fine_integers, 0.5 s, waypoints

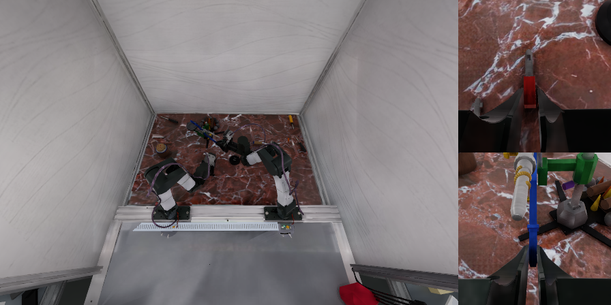R 410 63 96, 50 87 -6, 87 -49 3, 8. L 294 92 19, 86 -34 -39, -37 -93 -1, 11. Camera -178 4 964, 51 -1 -86, 0 -100 1
41004,6314,9623,-16246,-9731,-15613,791,29387,9217,1924,24196,-4639,16038,1133

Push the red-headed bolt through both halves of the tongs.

41003,6314,9609,-16252,-9735,-15602,0,29221,9442,3524,24298,-4693,15955,8
